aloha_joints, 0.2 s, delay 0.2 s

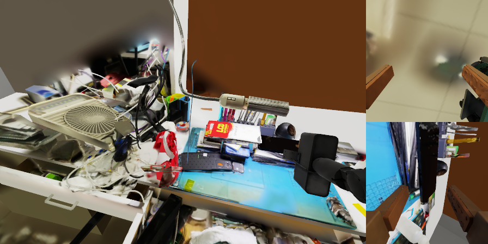R joints 76 111 72 100 13 -27 -67, 757 -356 132, 79 -27 -55, 53 -14 83, 39. L joints -85 -90 105 -103 18 47 -21, 236 419 -385, 15 0 -99, 2 -100 0, 72. Base. Camera 368 1 528, 82 0 -58, 0 -100 0
[-1.489, -1.578, 1.825, -1.805, 0.310, 0.815, -0.365, 1.00, 1.335, 1.938, 1.259, 1.753, 0.234, -0.477, -1.174, 0.54, 0.000, 0.000, 0.000]

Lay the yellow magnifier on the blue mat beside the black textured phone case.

[-1.488, -1.578, 1.825, -1.805, 0.310, 0.815, -0.365, 1.00, 1.609, 1.939, 1.362, 1.907, 0.189, -0.330, -1.205, 0.64, 0.000, 0.000, -0.001]
